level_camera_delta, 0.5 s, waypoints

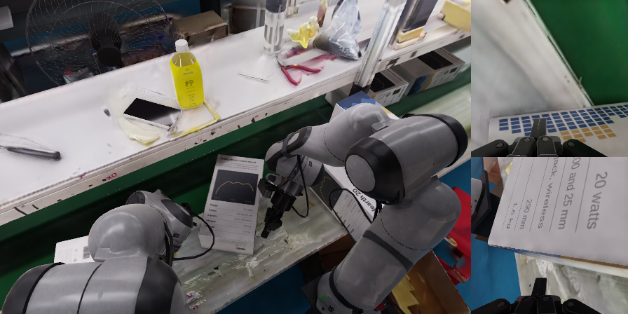R 104 984 423, -43 67 -60, -8 64 77, 0. L -156 986 461, 30 92 27, 6 -30 95, 1. Camera 1067, 0 79 62, 100 0 0

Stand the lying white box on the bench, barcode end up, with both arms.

R501502498501500500499 L499501500499501500499
